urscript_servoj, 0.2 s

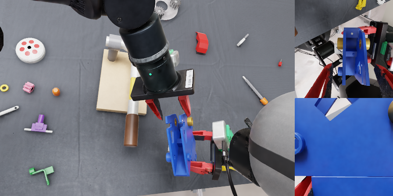R joints 0 135 -17 -82 -54 65, 189 -4 222, 23 90 -38, 87 -36 -33, 64. L joints -49 148 -56 -38 60 -67, 253 40 307, -48 -48 -74, -10 -80 59, 49. Camera 153 198 700, 31 -25 -92, -10 -97 24
servoj([0.0077, 2.3566, -0.3025, -1.4285, -0.9488, 1.1308]) # right
rq_move(76) # right
servoj([-0.8516, 2.5889, -0.9786, -0.6586, 1.0453, -1.1767]) # left
rq_move(118) # left

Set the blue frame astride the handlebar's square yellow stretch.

rq_move(189) # right
servoj([-0.8460, 2.5993, -0.9739, -0.6535, 1.0404, -1.1796]) # left
rq_move(120) # left
